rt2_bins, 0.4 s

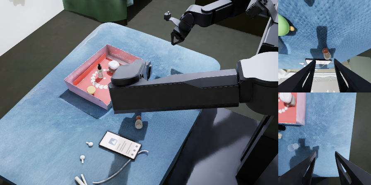R 404 -261 148, 35 1 -94, 0 -100 -1, 51. L 399 125 65, -13 40 -91, -97 -26 3, 50. Camera 75 741 928, 31 -59 -74, -88 -47 0

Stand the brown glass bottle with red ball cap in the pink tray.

0 128 128 128 128 128 128 127 121 143 100 130 129 128 129
